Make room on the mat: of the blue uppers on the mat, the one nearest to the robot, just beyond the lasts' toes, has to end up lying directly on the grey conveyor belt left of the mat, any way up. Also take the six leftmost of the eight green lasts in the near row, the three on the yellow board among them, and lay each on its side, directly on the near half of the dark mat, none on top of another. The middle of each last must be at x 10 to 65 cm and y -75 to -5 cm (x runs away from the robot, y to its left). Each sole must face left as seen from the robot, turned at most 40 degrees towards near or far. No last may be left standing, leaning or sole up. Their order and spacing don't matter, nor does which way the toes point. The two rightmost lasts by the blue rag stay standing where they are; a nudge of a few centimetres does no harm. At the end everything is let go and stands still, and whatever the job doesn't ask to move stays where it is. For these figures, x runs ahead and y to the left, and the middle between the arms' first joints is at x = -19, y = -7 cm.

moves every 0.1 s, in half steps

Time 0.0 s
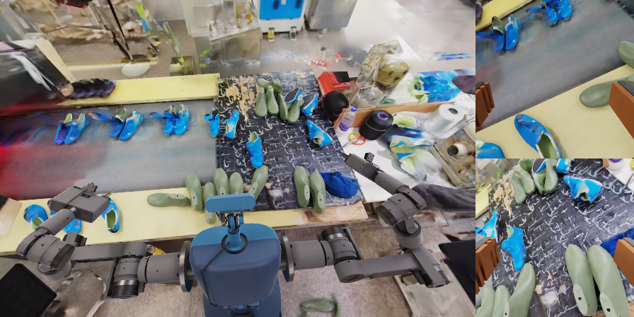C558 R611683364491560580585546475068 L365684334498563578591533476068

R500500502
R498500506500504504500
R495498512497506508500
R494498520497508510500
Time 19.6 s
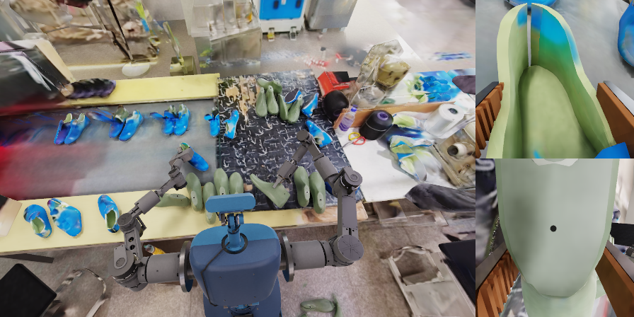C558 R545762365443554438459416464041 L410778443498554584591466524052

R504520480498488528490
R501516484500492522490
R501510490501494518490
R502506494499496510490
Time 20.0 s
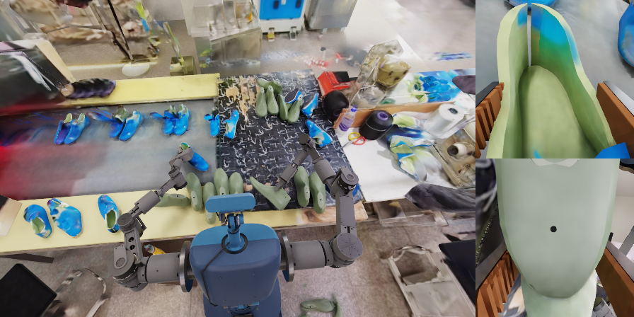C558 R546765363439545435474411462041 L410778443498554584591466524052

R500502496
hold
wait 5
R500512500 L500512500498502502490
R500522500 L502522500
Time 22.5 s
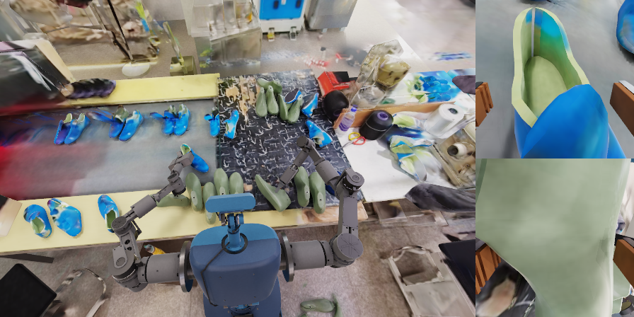C558 R550774367446561442464421450067 L411779434498555584591466524069

R524476528 L499468464
R533452537 L500448450
R492454523507508493500 L517444435484506501500
R458468497507510491500 L515468459484506501500
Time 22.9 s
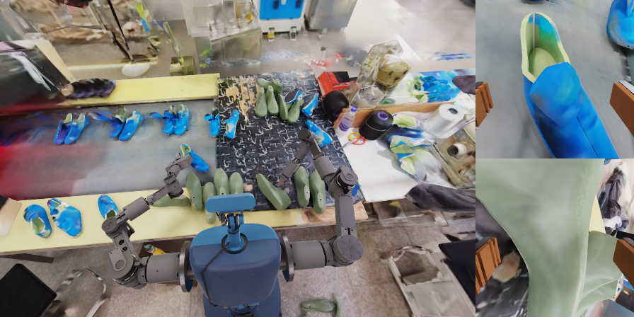C558 R551766372446564445460423450067 L413769423500559580592468523069

R443458489513518487500 L522466456482506501500
R422446494518524481500 L536452427470510502500
R416442495522524482500 L543444419466512499500
R414444491522524482500 L543442419466512499500
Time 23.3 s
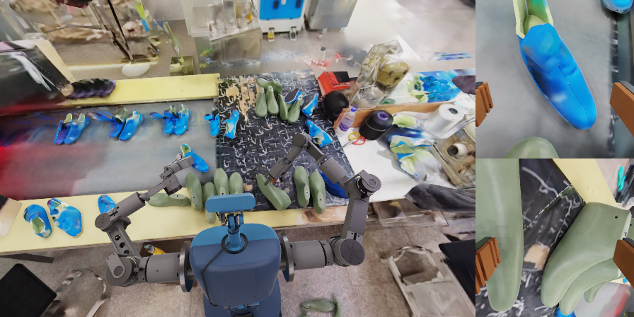C558 R534755369448577463441436450067 L420759408505576565594474523069

R414442493520524482500 L543442419466512501500
R412444493520522480500 L545442417466514501500
R410444491522522480500 L545442417466514501500
R410442491520522480500 L545442417466512501500
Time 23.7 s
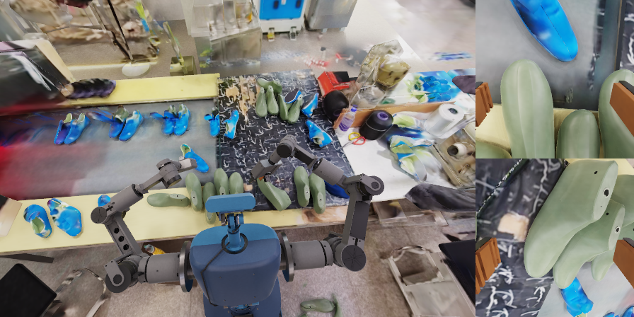C558 R515743368456588484423453456067 L430747390510590541596481519069

R410442491520522480500 L545442417466512501500
R448468494513512489500 L526468454482508501500
R488494497 L507494491
hold
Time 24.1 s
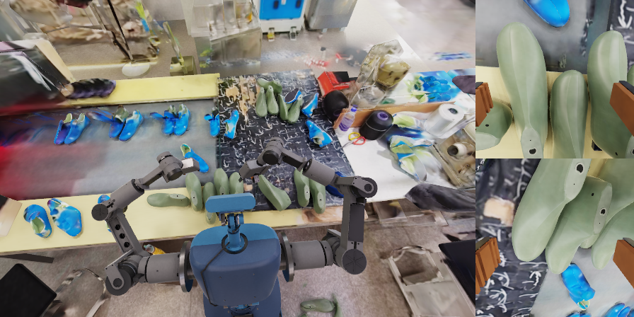C558 R505737367461592494417462459067 L434741381511595530597483517069

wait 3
R498502500
R495512494501504492500
R493524487501510484500
R487532483502514480500
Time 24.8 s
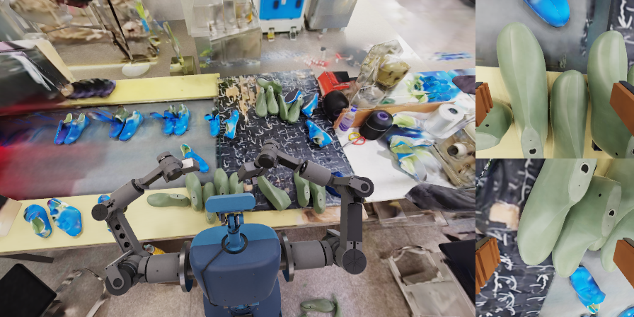C558 R504740365468595496412469464067 L434741381511595530597483517069

R486536481506516476500
R484538477510520473500
R480538474514522473500
R478536476518522475500
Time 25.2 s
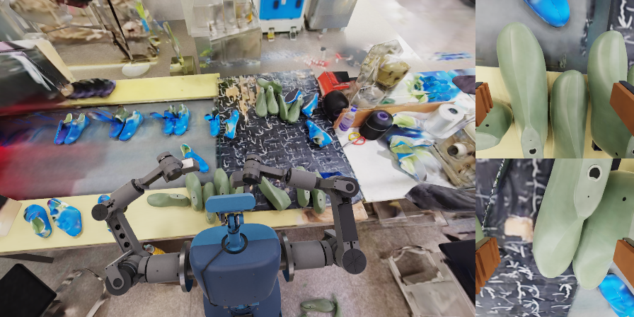C558 R501748361487599509403489479067 L434741381511595530597483517069

R478532476520522480500
R476526476521520484500
R476520476523520486500
R478514478523518492500
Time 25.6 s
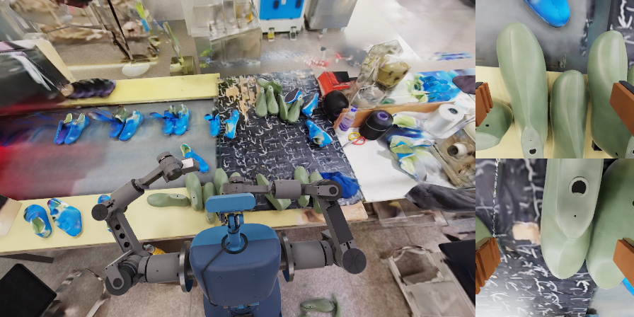C558 R496754356501597525400503496067 L434741381511595530597483517069

R480510480518512496500
R483508485514508497500
R491504491508504499500
R496502496
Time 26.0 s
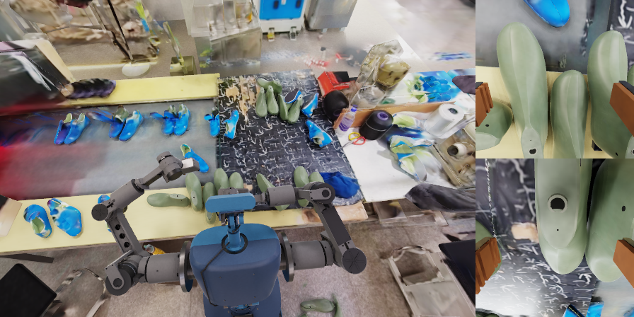C558 R493755353505594534400505502067 L434741381511595530597483517069

hold
hold
hold
hold
R500510506500500500490
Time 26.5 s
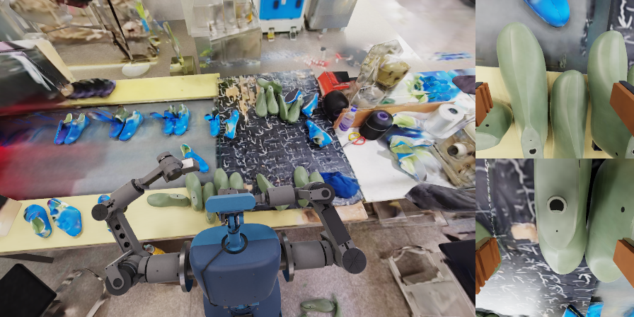C558 R493755353505594534400505502064 L434741381511595530597483517069

R499520512500498498490
R499524514
R499524512500496500500
R501524512
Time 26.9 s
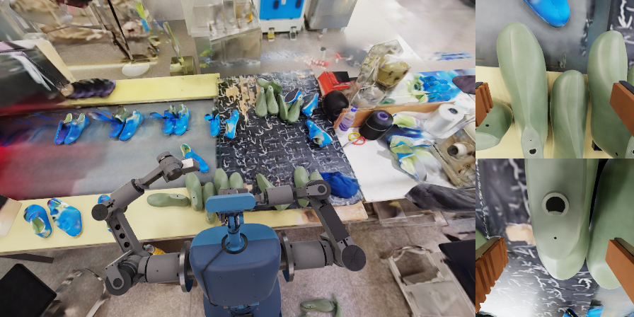C558 R493760356505594534400506500058 L434741381511595530597483517069

R503524512
R501524512
R501522512
R501524512
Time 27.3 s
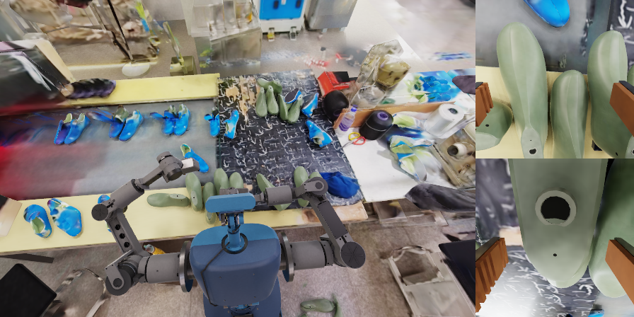C558 R493765358505594534400506499058 L434741381511595530597483517069

R501524512
R501524512
R501524514
R501514508500500500460
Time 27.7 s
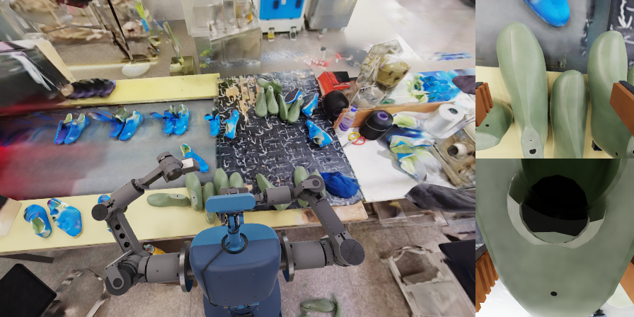C558 R493770361505594534400505499050 L434741381511595530597483517069

R502504500500500500460
R504500500500502500460
R500498500500502500460
R500498500500500498460
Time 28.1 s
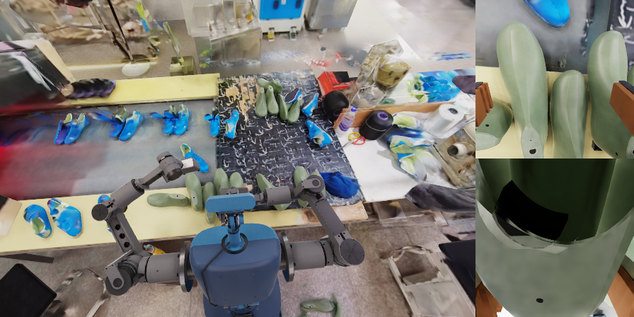C558 R493770361505594534400505499042 L434741381511595530597483517069

R500474500
R500450500
R499442542501498518490
R495442582501496534490
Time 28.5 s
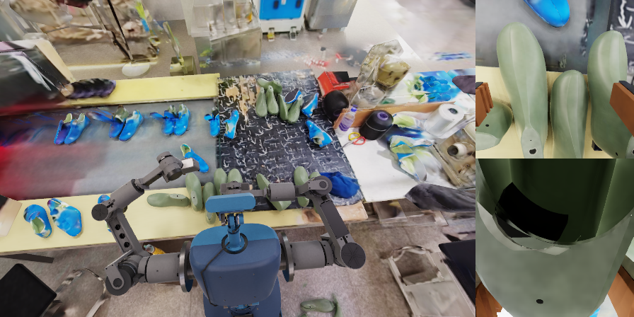C558 R492761366496594533400497498042 L434741381511595530597483517069

R498438598501498536490
R498440594501496536490
R498440594501496538490
R498440594499498538490
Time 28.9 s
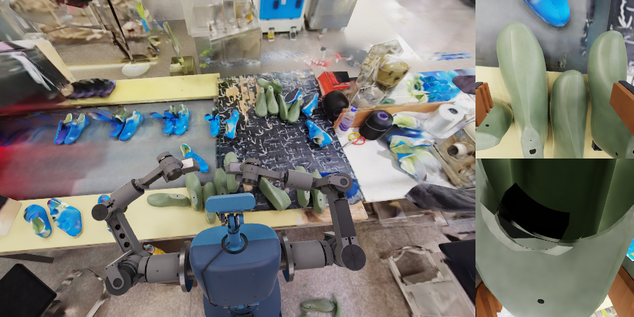C558 R491748386469589533405469494042 L434741381511595530597483517069

R498440594499498536490
R498440594501496536490
R500466552500498522490
R501492512500502506490
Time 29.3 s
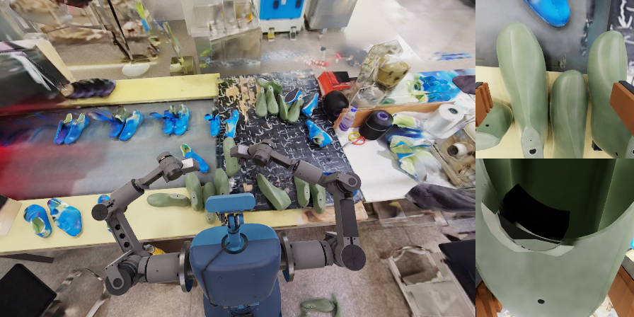C558 R491739401452581532413451492042 L434741381511595530597483517069

hold
hold
hold
hold
R498502500
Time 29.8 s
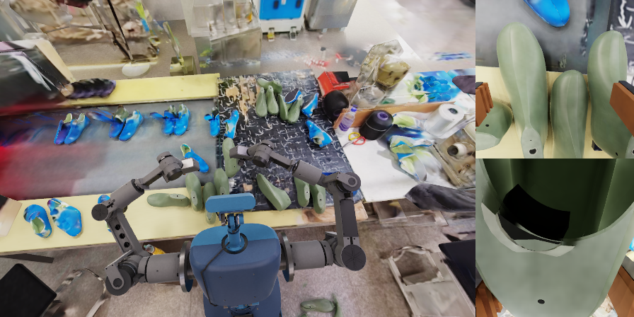C558 R491739401452581532413451492042 L434741381511595530597483517069

R496510498496496504490
R492520495492490505490
R487528493489488509490
R483532493487488515490
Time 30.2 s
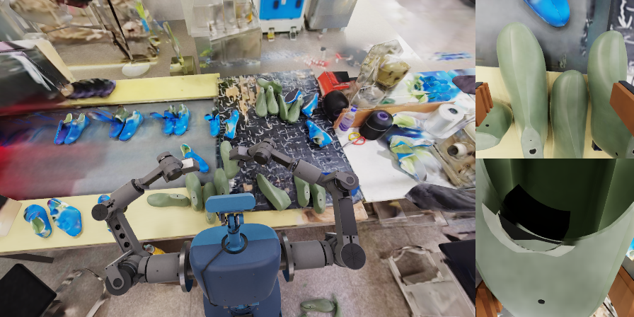C558 R489744400445580523417446489042 L434741381511595530597483517069

R481536492487486517490
R480536496486486521490
R478534498486486525490
R479530506490488529490
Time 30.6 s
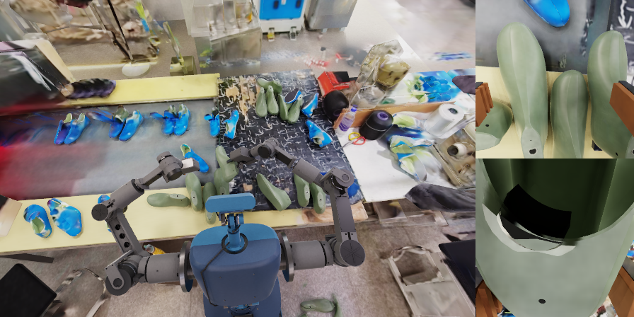C558 R484751399430571509429431485042 L434741381511595530597483517069

R483528513491494531490
R488526521493498532490
R493524532497500532490
R499524538500506530490
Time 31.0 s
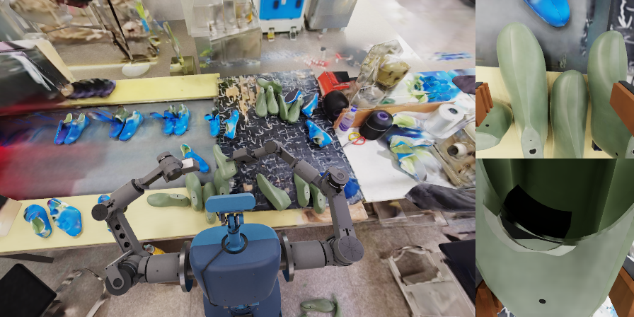C558 R482756405415552506448416485042 L434741381511595530597483517069

R506524543500510528490
R514526547502512524490
R518526548504514520490
R522526546504514518490
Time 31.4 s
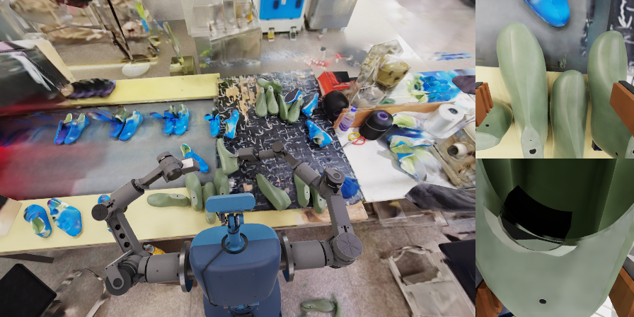C558 R485762416408536516462409486042 L434741381511595530597483517069

R523524542505514514490
R519522534503512510490
R516518523501510506490
R509508513500506504490
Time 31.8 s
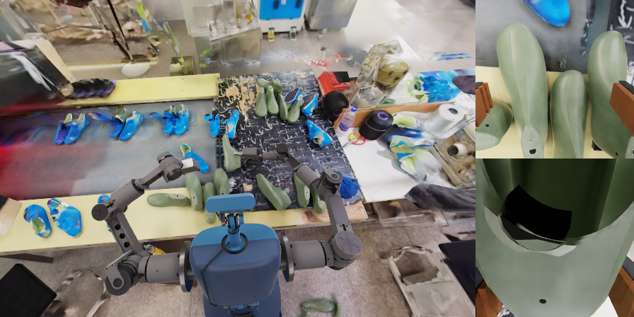C558 R490766423408530525466407487042 L434741381511595530597483517069

R504502504
hold
hold
hold
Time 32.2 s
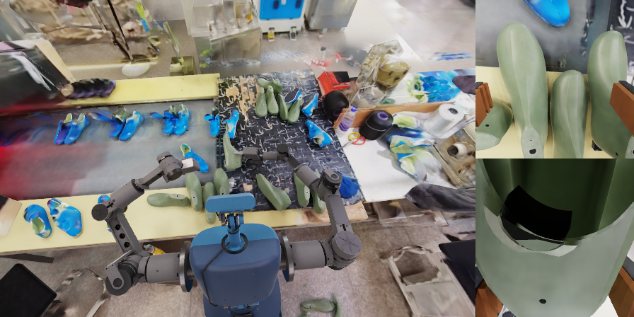C558 R490766424408529526467407487042 L434741381511595530597483517069

hold
R500510498
R500522498502498500490
R500526498
R498524498
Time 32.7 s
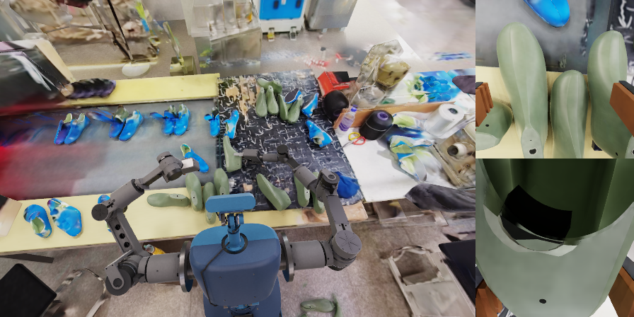C558 R491771423408529526467407486042 L434741381511595530597483517069

R498514500500500500526
R498502498500500500526
R500500498500500500516
hold
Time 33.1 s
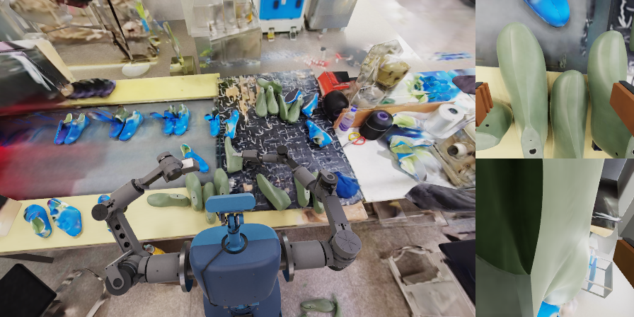C558 R490771423408529525467407486067 L434741381511595530597483517069

hold
hold
R500504500495500484500
R502508500491500467500
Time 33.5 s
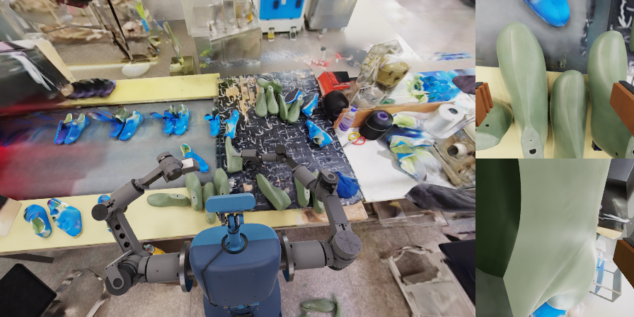C558 R490772423410537524459409490067 L434741381511595530597483517069

R506508500493498463500
R504508498493498463500
R512504495498500480500
R521500494
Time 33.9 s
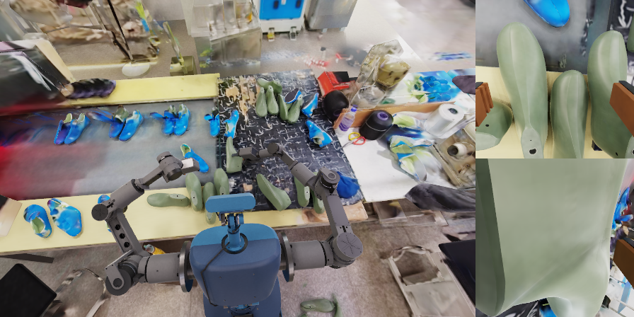C558 R492773422419555522443418492067 L434741381511595530597483517069

R528500496
R528500496
R539476491
R551450488
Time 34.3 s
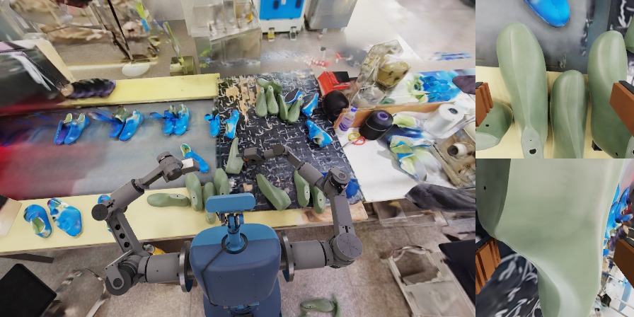C558 R499770420419555522443418493067 L434741381511595530597483517069

R519444461505498484500
R478446430509496469500
R464444421511494463500
R466442423511494463500
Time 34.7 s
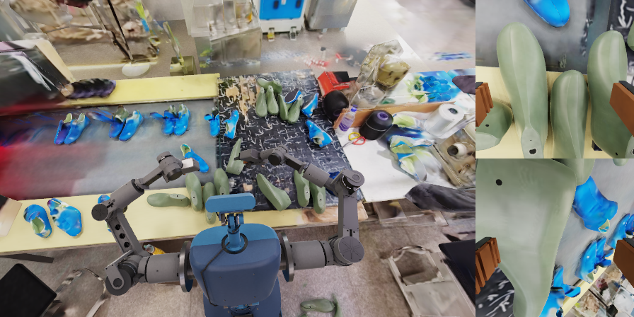C558 R495758405432570523427433489068 L434741381511595530597483517069

R480466456508496479500
R495492492504498494500
hold
hold
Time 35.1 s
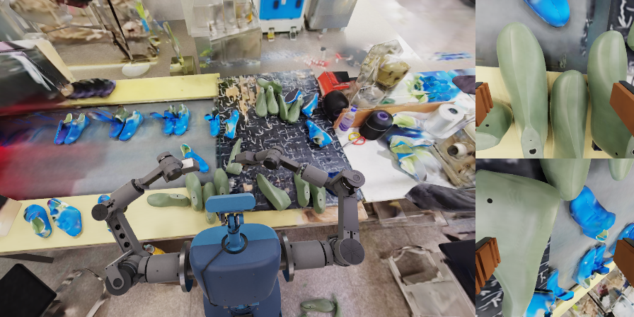C558 R493755401436573524423438486068 L434741381511595530597483517069

hold
R491498487498498498500
R466498451497494488500
R443498413496492476500
R435500386499490466500
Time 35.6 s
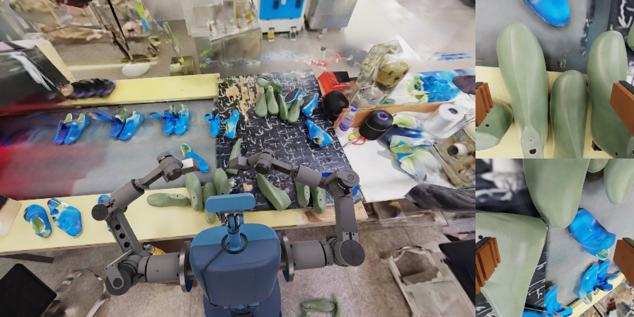C558 R485755388446582519416448485068 L434741381511595530597483517069

R442500375505492460500
R458502380511498459500
R474502400517500463500
R486500425518502471500
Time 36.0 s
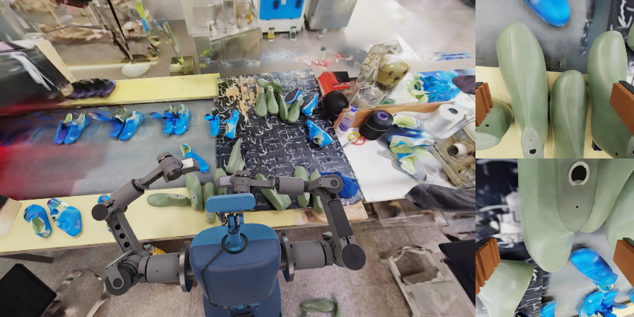C558 R478755365471592526405475482068 L434741381511595530597483517069

R494498457511502483500
R497498484504500494500
hold
hold
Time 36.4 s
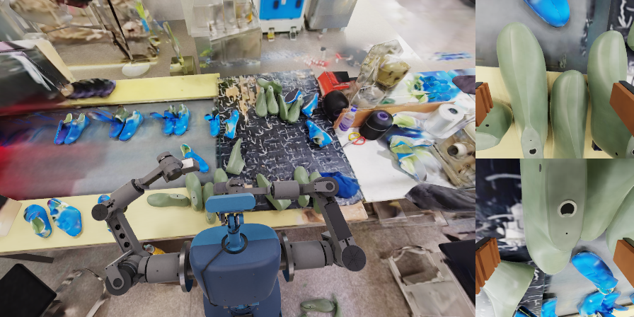C558 R477755361475592530404480482068 L434741381511595530597483517069

hold
hold
R496510506500500500490
R491518509500500498490
R491520509
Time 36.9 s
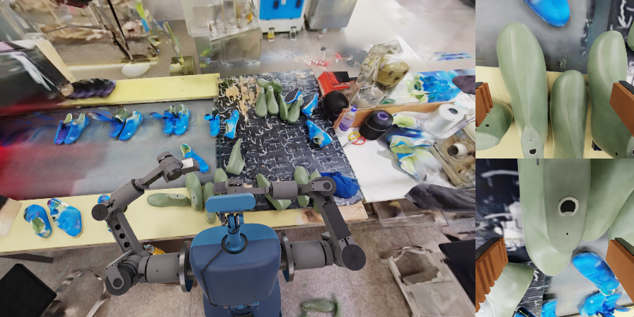C558 R476757363476592530404481482058 L434741381511595530597483517069

R491520509
R491520509
R493522509
R493522509
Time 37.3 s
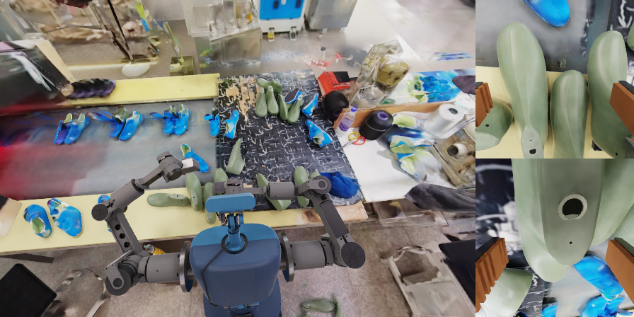C558 R475762365477592530403481482058 L434741381511595530597483517069

R493520511
R493520511
R495520510
R495522510
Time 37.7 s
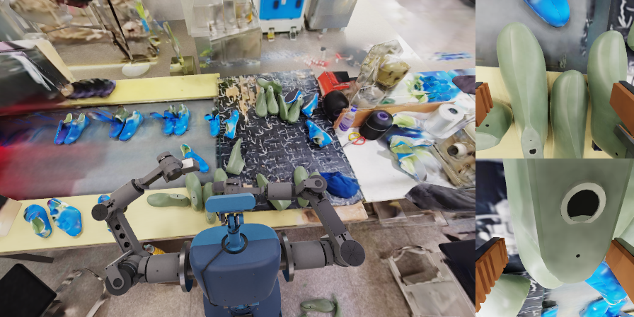C558 R474766368477592530403481482058 L434741381511595530597483517069

R493522511
R493520509
R493520509
R496512506500500500460
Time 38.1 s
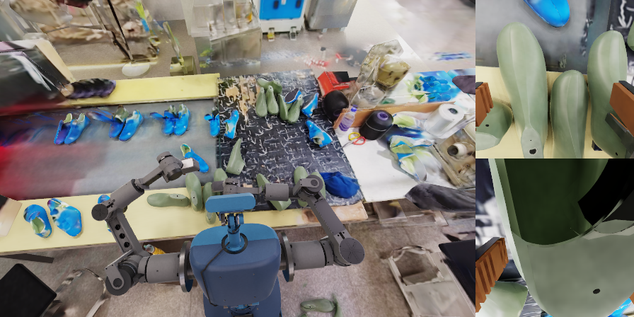C558 R472770370477592530403482482051 L434741381511595530597483517069

R498504500500500500460
R500500500500500500460
R500500500500500500460
R498500500500500500460
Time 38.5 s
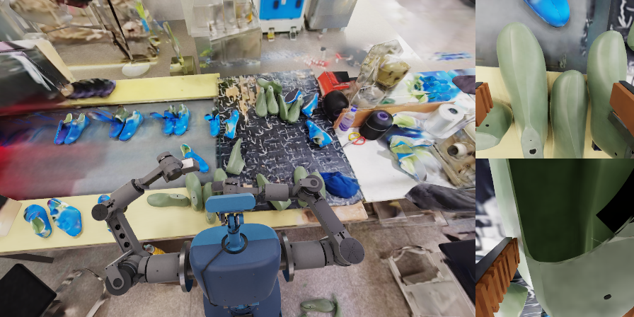C558 R472770370477592530403482482044 L434741381511595530597483517069

R498474500
R500450500
R520430522
R539418543
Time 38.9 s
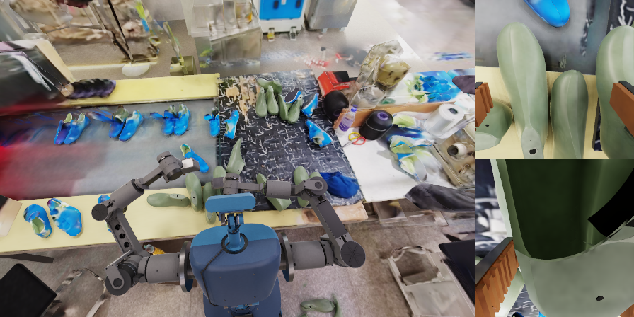C558 R475760372477593529403482481043 L434741381511595530597483517069

R546412554
R544412552
R544412552
R544414550
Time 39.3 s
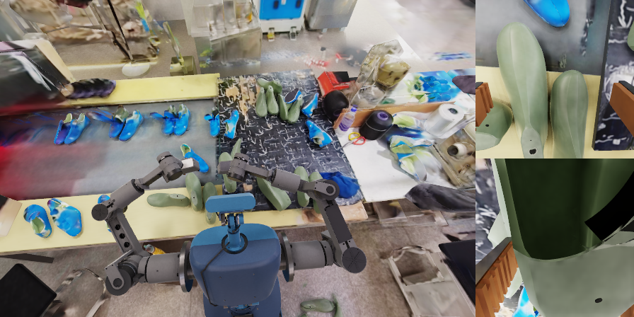C558 R485741383477593529403482481043 L434741381511595530597483517069

R544414550
R544412550
R524450528
R504490504
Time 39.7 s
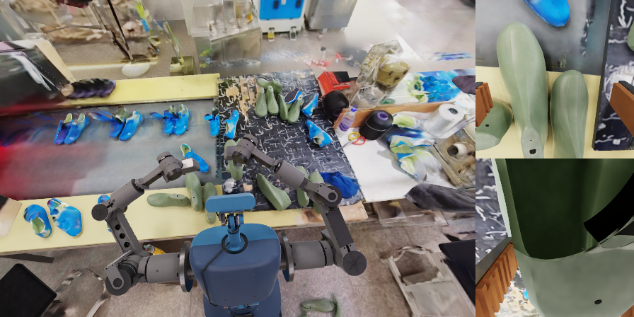C558 R492728391477593530403482482043 L434741381511595530597483517069

hold
hold
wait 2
R500504502498498502490
R498514502491494507490
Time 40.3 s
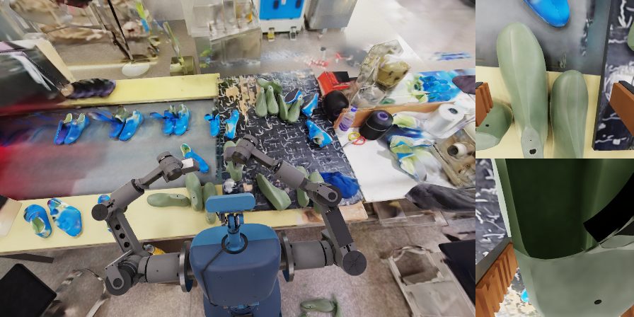C558 R491729391475593528404480481043 L434741381511595530597483517069

R496526500485488517490
R494534501478484524490
R496538506475482532490
R495536508475484540490
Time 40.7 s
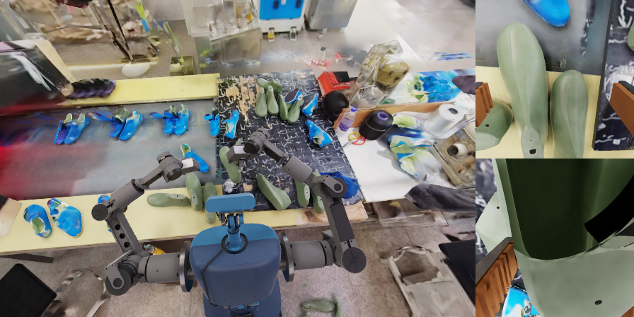C558 R490736391454588509414457473043 L434741381511595530597483517069

R503532516476486548490
R510526529480490552490
R523520542481500555490
R534516553487508555490
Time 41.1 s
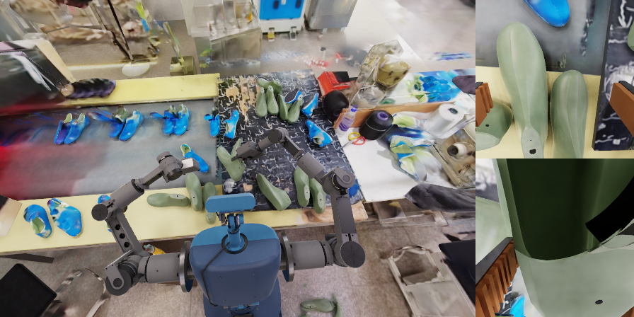C558 R492741398423563495439424477043 L434741381511595530597483517069

R551516566494514554490
R566518576496522550490
R578522579497528542490
R586524575499530534490
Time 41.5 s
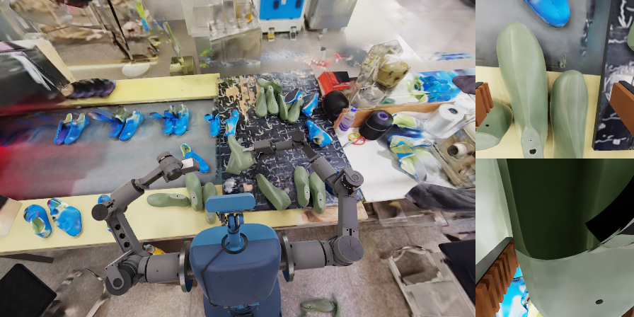C558 R507745415406533510466407485044 L434741381511595530597483517069

R585526567502528526490
R578526557503526518490
R559522539501520512490
R536514521499512508490
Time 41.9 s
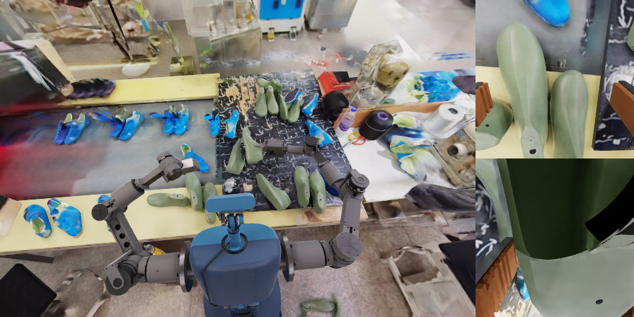C558 R522750426406521526475404488044 L434741381511595530597483517069

R513504507
hold
hold
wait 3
L517508483496500500500
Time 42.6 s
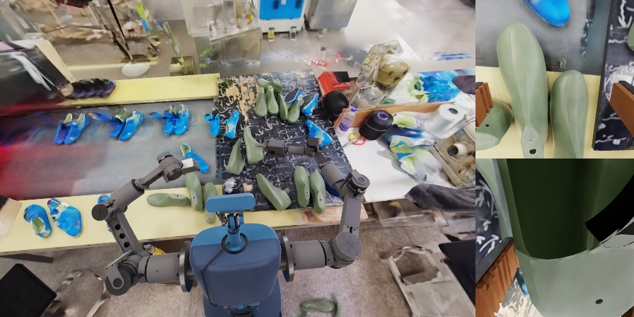C558 R523750426406520527476403489044 L435742381511595530597483517069

L557532437490504497500
L590558381482510499500
L589572351476510500500
L566566355476508502500
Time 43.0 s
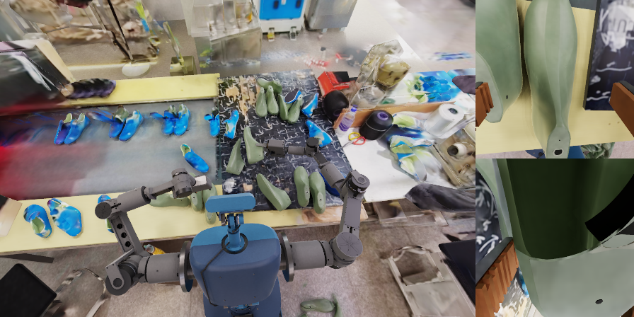C558 R523750426406520527476403489044 L451754355513598515598485515069

L536544403484506503500
L511516463494504501500
L500502494
hold
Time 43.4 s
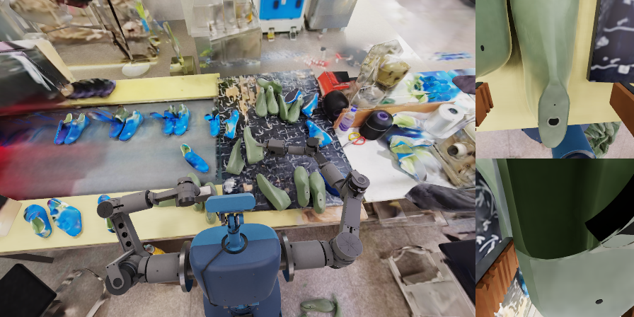C558 R523750426406520527476403489044 L454758346513599510598486513069

hold
hold
R500510500 L500508500502500500489
R500522500 L500518500502500500489
R498526500 L502522500
